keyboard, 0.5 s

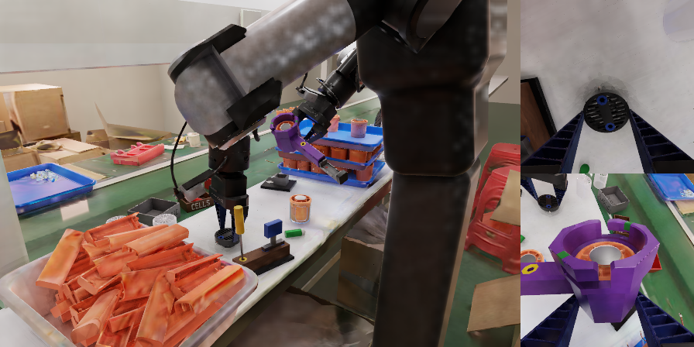R 88 267 1019, -70 68 -22, -53 -28 80, 68. L -78 407 733, -10 99 -6, -52 0 85, 61. Camera 439, 0 34 94, 100 1 0

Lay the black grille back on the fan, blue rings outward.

R> x42 L> d24 r75 w42 i6 e3 l3 x41
